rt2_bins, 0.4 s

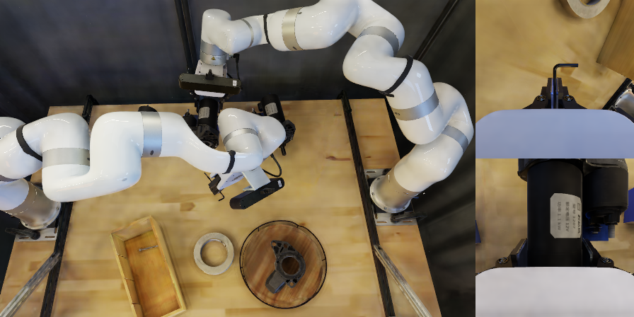R 296 16 97, -36 16 -92, 8 99 14, 63. L 16 -3 94, -14 50 -85, -51 71 50, 3. Camera -324 -67 998, 43 -1 -90, -4 -100 -1

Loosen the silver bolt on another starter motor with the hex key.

0 128 128 128 128 128 128 192 145 131 127 135 132 71 251
